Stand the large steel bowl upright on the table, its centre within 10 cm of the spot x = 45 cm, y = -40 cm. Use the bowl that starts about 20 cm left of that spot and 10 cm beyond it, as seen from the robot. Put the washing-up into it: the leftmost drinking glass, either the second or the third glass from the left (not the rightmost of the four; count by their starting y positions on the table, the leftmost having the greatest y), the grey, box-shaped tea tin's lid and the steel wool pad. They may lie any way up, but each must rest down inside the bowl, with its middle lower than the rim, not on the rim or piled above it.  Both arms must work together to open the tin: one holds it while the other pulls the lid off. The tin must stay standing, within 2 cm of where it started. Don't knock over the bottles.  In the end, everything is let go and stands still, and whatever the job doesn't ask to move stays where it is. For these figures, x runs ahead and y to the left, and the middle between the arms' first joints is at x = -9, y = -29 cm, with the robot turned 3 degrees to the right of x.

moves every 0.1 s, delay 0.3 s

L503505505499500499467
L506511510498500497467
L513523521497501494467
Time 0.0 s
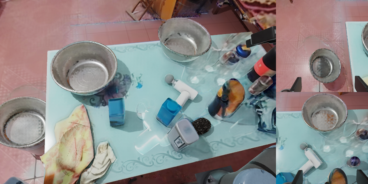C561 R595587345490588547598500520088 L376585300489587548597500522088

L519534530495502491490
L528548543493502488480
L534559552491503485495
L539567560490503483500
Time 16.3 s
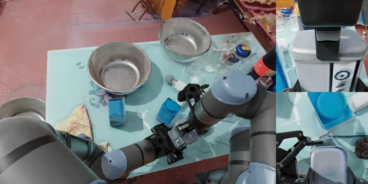C561 R558654298500600500592500540057 L559671298582542539543500410083

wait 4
R500495500
R500491500
R501481500
R500472500
R500469500
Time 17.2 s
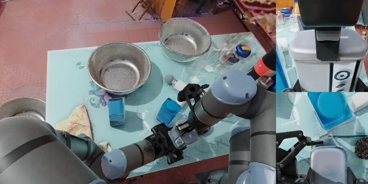C561 R558654298500600500592500539057 L559671298582542539543500410083

R500470500
R500477500
R500485500
R500491500
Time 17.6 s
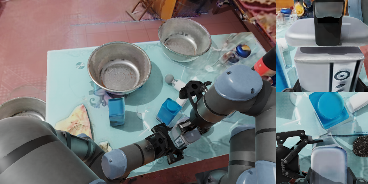C561 R558650298501600500592500539057 L559671298582542539543500410083

R500495500
R500497500
R500498500
hold
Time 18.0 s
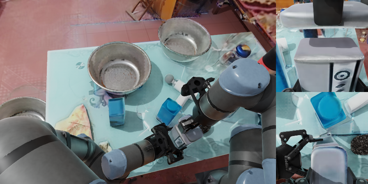C561 R558645298501600500592500539057 L559671298582542539543500410083

hold
hold
hold
hold
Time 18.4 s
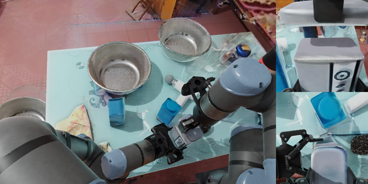C561 R558645298500600500592500540057 L559671298582542539543500410083

R495500506 L500500500500500500514
R489500512 L500500500500500500505
R476500525500501500490 L500500500500500500505
R465500536 L500500500500500500505
R451501551500503500490 L494497497500500500505
R441501562500504500490 L489494495
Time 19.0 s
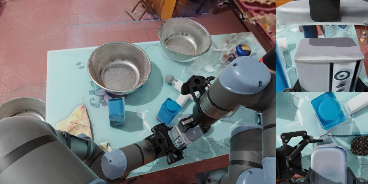C561 R557644299500600500592500539057 L559671298582542539543500410083

R433501571500504500490 L482490491
R428502577500504500490 L477486489
R425502580500504500490 L467481484
R423503582500505500490 L459477480
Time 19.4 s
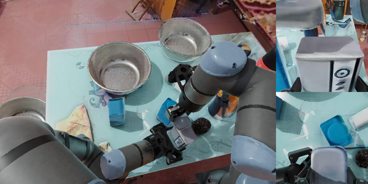C561 R547644310500600500593500538057 L558671298582542539543500410088

R423503583500505500490 L453474477
R422503583500505500490 L449472475
R422503583500505500490 L455475478
R422504583500504500490 L462479481
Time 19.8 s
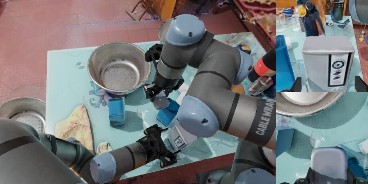C561 R529644328500600500594500534057 L550667294582542539543500410088

R423509582500504500490 L475485487
R424515581500504500490 L485491492
R430533575500504500490 L492494495
R435550569500504500490 L496497498
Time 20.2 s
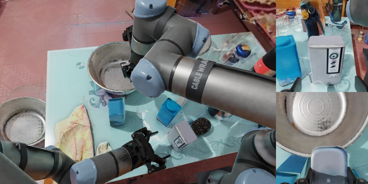C561 R510644348500600500595500530057 L539661289582542539543500410088

R449569554500503500490 L499498499
R461584542
R475587527
R485586516
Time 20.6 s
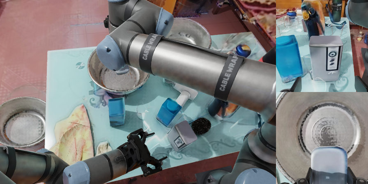C561 R493650366500600500596500527057 L536660288582542539543500410088

R492574509
R497565503
R499549501
R500537500
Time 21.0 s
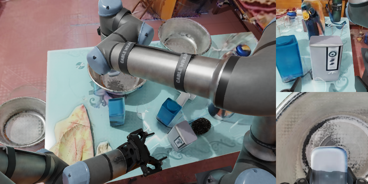C561 R485669375500600500597500526057 L536660288582542539543500410088

R501525500
R501517500
R501511499500501499514
R501507499500501499513
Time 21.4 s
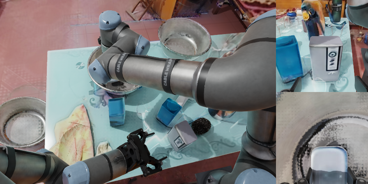C561 R484681375500600500597500526057 L536659288582542539543500410088

R501505499500501499513
R501504499500500500513
R500503499500500500509
R500503499
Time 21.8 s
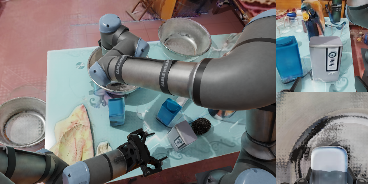C561 R484684375500600500597500526059 L536659288582542539543500410088

R500502499
R500502499
R500502499
hold
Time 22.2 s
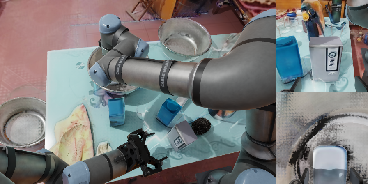C561 R484685375500600500597500525070 L536659288582542539543500410088

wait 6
R500491501
R500482501
R501462500
R500443501
R507422496500497500500
R513407493501494500500
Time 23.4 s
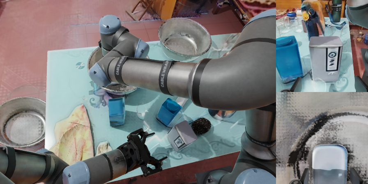C561 R485685375500600500597500525070 L536659288582542539543500410088

R531405482502486500508
R546407473503478500508
R565425461504470500508
R580443452504464500508
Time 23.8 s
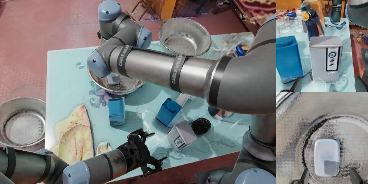C561 R486668374500600500596500528070 L536659288582542539543500410088

R590463446505459500500
R596478442505456500500
R598488441505455500500
R600494440505454500500
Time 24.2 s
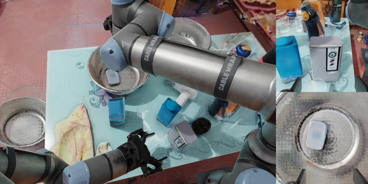C561 R499649366500600503587499548079 L536659288582542539543500410088

R600498439505454500500
R601499439505454500500
R601500439506453500500
R601500439506453500500
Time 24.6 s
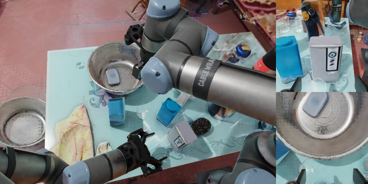C561 R520645354499600506567497574079 L536659288582542539543500410088

R600501439506453501500
R601501438505453500500
R600504438505454500500
R600506438505454500500
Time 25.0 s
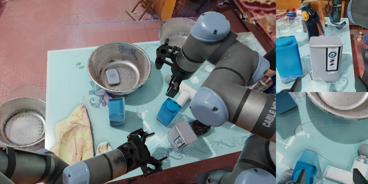C561 R547644337495599509529493595079 L536659288582542539543500410088

R590522444505457500500
R581537450505460500500
R559550464504469500500
R540558476503478500500
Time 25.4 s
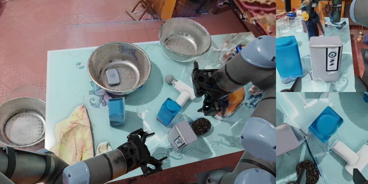C561 R572645323491599511491489599079 L536659288582542539543500410088

R522552487502486500500
R510545494501492500500
R505530498501496500500
R502519499
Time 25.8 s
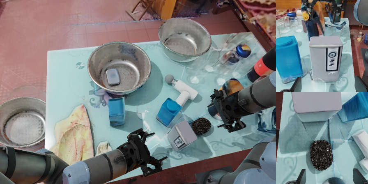C561 R587654313488599511465486593079 L536659288582542539543500410088

R501510500
R501505500
R500502500
hold
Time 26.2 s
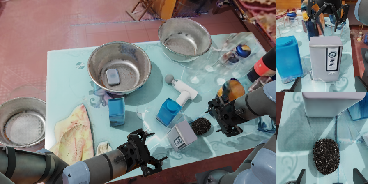C561 R589664312487599511459485590079 L536659288582542539543500410088

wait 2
R499509500
R497518500
R494536501
R492551503
R492555504
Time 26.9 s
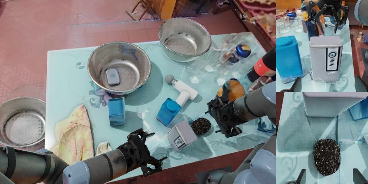C561 R589665312487599511459485590079 L536659288582542539543500410088

R493555504
R495545504
R497535503
R498522502
